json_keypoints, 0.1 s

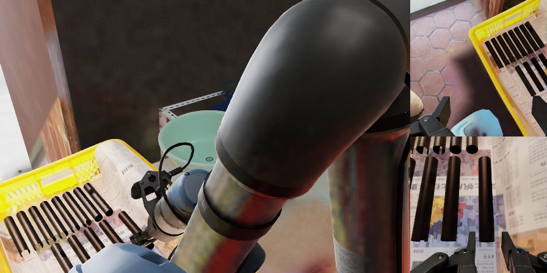R 464 -59 47, 51 26 -82, 45 -90 -1, 30. L 374 308 413, 46 -1 -89, 0 -100 1, 87. Camera -156 -52 704, 83 -17 -54, -21 -98 0
{"right": {"points": [403.1, -90.7, 145.9, 453.0, -36.8, 47.7, 475.4, -82.0, 47.3]}, "left": {"points": [319.0, 309.4, 520.0, 374.0, 254.8, 413.8, 374.4, 362.2, 413.1]}}

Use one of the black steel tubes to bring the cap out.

{"right": {"points": [415.3, -84.5, 124.3, 464.9, -30.6, 25.9, 487.4, -76.0, 25.4]}}
